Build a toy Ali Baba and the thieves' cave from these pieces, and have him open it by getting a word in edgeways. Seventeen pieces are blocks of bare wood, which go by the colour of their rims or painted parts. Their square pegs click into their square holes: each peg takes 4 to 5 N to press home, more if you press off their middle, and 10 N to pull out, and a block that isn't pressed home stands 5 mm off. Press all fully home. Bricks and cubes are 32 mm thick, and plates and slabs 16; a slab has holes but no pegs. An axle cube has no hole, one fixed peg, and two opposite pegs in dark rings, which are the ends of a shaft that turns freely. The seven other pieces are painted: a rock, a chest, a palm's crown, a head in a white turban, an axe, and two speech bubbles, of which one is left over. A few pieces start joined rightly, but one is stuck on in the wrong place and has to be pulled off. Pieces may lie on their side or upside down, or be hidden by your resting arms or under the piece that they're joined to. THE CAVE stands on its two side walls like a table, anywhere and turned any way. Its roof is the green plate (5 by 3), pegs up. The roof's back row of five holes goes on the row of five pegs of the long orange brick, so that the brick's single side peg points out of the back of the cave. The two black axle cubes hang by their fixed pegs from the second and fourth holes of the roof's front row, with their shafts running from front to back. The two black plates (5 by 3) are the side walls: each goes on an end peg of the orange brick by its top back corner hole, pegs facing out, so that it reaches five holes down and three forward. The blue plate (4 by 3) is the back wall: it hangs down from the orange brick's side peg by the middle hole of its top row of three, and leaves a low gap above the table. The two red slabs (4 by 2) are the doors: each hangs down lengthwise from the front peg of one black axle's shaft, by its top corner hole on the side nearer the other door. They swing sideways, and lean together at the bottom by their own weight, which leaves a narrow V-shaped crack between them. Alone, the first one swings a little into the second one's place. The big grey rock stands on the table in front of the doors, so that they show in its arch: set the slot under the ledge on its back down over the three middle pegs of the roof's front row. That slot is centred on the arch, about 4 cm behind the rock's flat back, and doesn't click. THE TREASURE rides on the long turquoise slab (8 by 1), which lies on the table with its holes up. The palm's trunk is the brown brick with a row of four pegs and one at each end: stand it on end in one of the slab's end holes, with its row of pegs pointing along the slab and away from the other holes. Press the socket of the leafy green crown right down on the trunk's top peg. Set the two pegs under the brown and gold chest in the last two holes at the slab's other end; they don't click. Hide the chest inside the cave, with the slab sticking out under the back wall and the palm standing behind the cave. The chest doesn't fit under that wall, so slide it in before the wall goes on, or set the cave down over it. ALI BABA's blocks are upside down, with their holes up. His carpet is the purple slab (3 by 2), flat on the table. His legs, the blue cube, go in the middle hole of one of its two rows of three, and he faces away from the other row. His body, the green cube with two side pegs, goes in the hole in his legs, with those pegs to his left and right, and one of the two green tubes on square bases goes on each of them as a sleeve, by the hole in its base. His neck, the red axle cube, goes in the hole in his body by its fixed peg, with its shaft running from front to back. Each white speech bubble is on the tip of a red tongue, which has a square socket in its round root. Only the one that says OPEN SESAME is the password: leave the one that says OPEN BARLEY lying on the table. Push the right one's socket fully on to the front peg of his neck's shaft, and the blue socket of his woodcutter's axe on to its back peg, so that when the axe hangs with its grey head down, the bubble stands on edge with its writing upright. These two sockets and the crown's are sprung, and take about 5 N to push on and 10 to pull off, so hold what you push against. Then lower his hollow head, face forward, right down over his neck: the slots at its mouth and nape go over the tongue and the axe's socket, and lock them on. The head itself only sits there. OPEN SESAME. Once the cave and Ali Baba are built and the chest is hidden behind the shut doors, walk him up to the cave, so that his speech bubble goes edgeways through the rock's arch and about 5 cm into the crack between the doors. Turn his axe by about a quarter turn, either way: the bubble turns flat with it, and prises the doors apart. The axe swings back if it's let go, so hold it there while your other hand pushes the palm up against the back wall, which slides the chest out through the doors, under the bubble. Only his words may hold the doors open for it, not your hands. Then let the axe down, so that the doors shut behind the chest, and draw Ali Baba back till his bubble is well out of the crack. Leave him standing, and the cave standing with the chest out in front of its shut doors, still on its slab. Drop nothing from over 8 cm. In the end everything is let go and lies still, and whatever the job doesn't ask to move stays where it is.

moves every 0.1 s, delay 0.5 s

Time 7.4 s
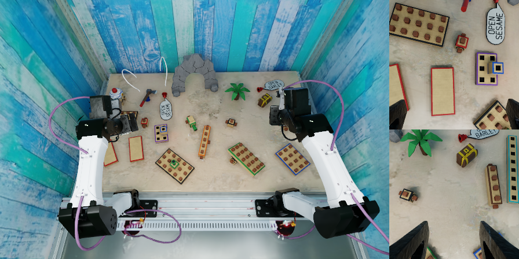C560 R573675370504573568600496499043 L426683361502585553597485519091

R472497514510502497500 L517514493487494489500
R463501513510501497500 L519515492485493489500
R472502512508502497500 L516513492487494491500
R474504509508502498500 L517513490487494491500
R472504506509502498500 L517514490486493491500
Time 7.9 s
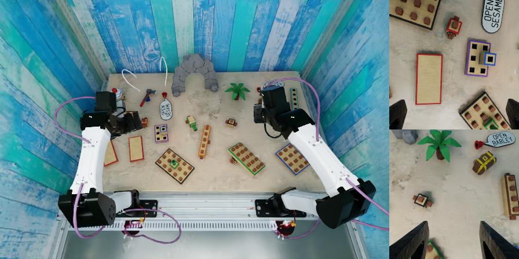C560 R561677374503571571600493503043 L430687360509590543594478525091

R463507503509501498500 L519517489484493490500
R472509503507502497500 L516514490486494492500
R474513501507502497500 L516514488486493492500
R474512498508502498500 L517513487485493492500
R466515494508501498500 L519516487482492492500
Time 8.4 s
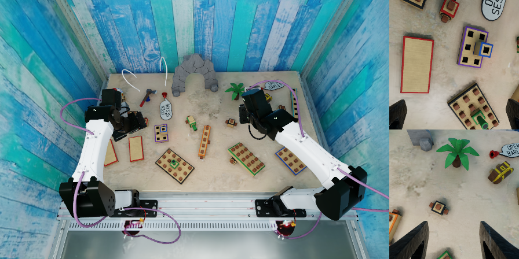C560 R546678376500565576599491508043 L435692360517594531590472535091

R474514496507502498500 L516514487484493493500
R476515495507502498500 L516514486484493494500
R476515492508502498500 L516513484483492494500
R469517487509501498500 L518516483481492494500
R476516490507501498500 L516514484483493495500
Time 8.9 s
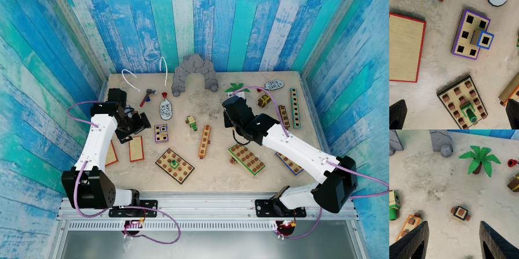C560 R530681374496561579599490513043 L439697359523595519584470545091

R478516489508502499500 L516513483483493495500
R479515487509502500500 L517514481482492495500
R472518481509501500500 L518517479479492495500
R479517485508501499500 L515514480481493496500
R481516484508502500500 L515514479481493497500
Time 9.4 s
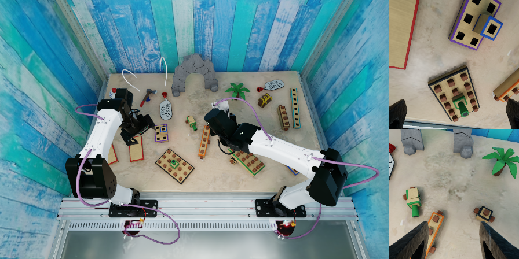C560 R516686369491557582598490518043 L444702357528596507579472555091

R482516482509502500500 L515514478481492497500
R477518476509501501500 L517516476479492497500
R484517481508501500500 L514515476481493498500
R487517481508502500500 L513515475481494499500
R487517479509502501500 L512515473481494499500
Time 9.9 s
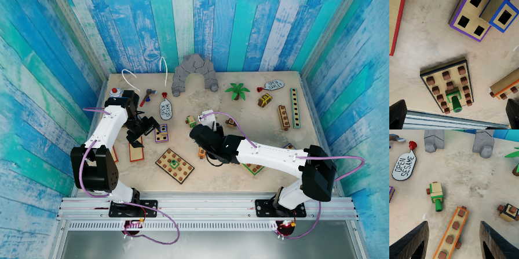C560 R506690363487552584597491521043 L448706356533594497574476562091

R482520472509500501500 L513518471479494499500
R488519477508501500500 L510517472481495500500
R491518477508501501500 L510517471481495500500
R492517476509502503500 L509516472482495500500
R489522469509501503500 L510517472481495500500
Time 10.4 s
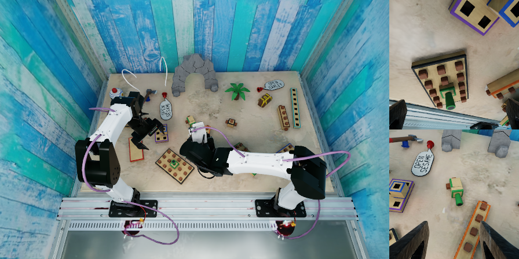C560 R494695353481546587596493525043 L452709355537592489569481570091

R493519476508501502500 L508515473483496501500
R495519477508501502500 L508515474484496501500
R496519476509502503500 L508514475485497501500
R495521472509501503500 L507515476485497501500
R496525470508500502500 L506513478487497501500
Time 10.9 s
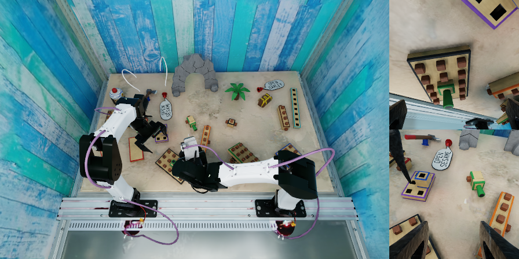C560 R485701341474540588595495531043 L455713352539590481566487574091

R500522476508501503500 L504510479489498501500
R502519481508502503500 L503508481490498501500
R506514489507503502500 L503508481491498501500
R507513491506504501500 L503508482491499501500
R508512492506504501500 L503508481491499501500
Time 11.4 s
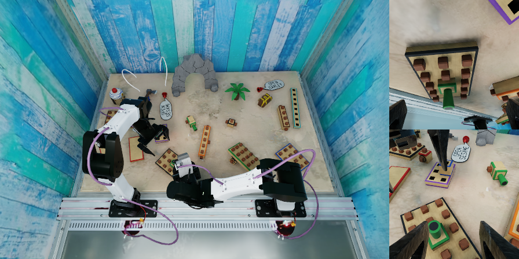C560 R479709329467535588593497536043 L457716350539589476564493576091

R507515491506503500500 L503507482491499501500
R507514492506503500500 L502507482491499501500
R508511494505503500500 L502507482491499501500
R509511496505503499500 L502507482491499501500
R509511496505503499500 L502507482491499501500
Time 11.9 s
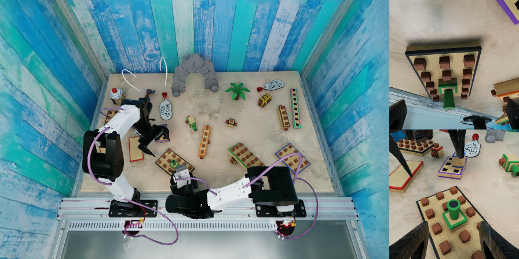C560 R476713323464531588593501538043 L458716350539589475564493577091

R509513495505503498500 L502507482491499501500
R509513495505503498500 L502506484492499501500
R510510497505503498500 L502504488493499501500
R510507499505503498500 L500501492495499501500
R511505500505503498500 L500500493496499501500
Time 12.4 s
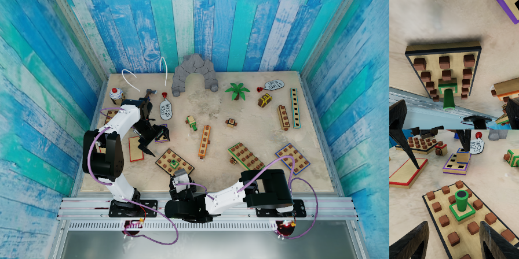C560 R474716321462529588592503538043 L458716349539588475564494577091

R511506500505503497500 L499500493497500500500
R512506500505503497500 L499500493497500500500
R512507500505503496500 L499500493497500500500
R512507500505503496500 L499500494497500500500
R512507500505503496500 L499500494497500500500
